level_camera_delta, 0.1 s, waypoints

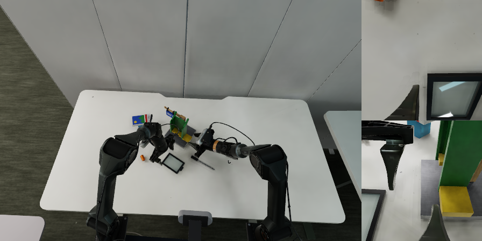R 90 970 490, -73 48 48, 54 -2 84, 50. L -52 1007 418, 22 97 -14, 57 -1 82, 91. Camera 1042, 2 85 53, 100 -3 0

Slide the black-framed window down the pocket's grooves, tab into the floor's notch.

R500500500499500500501 L504520497501498500501
